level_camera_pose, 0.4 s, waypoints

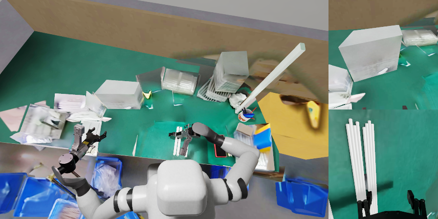R 54 1192 290, -49 87 7, -86 -50 12, 70. L -408 942 261, 25 58 78, 95 0 -31, 71. Camera 1227, -2 92 39, 100 2 0
R513798322451587507414450512070 L398735315525558578595500469071

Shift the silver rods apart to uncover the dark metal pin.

R514800322460591505410459513071
